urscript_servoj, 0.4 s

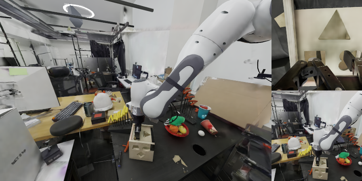R joints 17 55 6 -93 -10 147 -16, 618 256 123, 0 0 -100, -67 74 0, 43. Camera 325 529 564, 71 -61 -35, -65 -76 1
servoj([0.2928, 0.9622, 0.0969, -1.6176, -0.1698, 2.5703, -0.2713])
rq_move(128)

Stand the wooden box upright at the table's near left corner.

servoj([0.2933, 0.9670, 0.0974, -1.6097, -0.1684, 2.5679, -0.2627])
rq_move(248)
